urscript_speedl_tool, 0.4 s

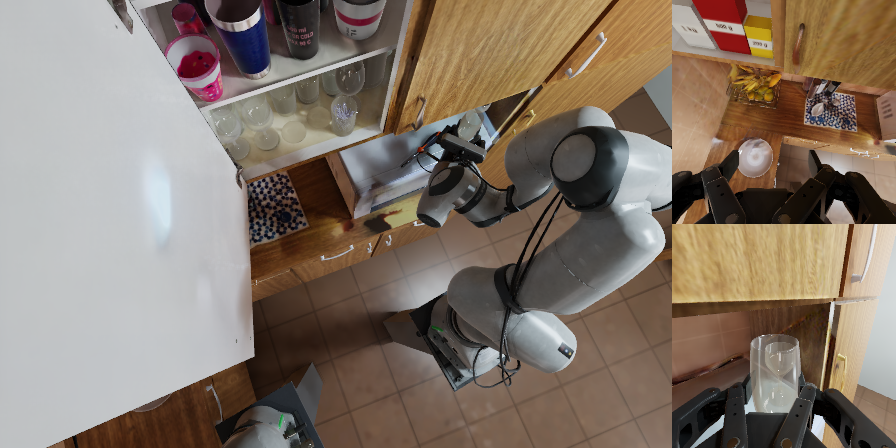R 395 1030 564, 44 18 88, 89 -1 -45, 56. L -547 741 -86, -22 87 43, 87 -2 50, 89. Camera 1497, 0 97 25, 100 0 0

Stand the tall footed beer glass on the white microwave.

speedl(in_tool([-0.040, 0.000, 0.075, 0.00, 0.00, 0.00]), a=5) # right
rq_move(209) # right
speedl(in_tool([0.000, 0.000, 0.000, 0.00, 0.00, 0.00]), a=5) # left
rq_move(0) # left
